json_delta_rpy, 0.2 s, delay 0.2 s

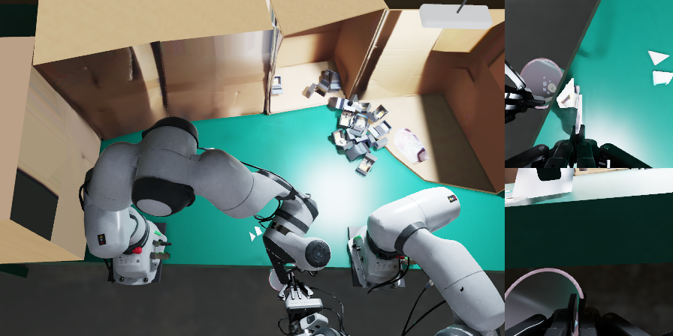R -99 -132 -110, 92 11 -37, 8 -99 -10, 7. L -42 -113 23, 20 10 -98, 88 43 22, 3. Camera -300 29 1284, 42 -1 -91, 2 -100 1

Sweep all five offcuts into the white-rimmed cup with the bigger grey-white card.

{"right": {"grip": 0.00}, "left": {"position": {"x": -2.7, "y": -1.3, "z": 0.7}, "grip": 0.00}}
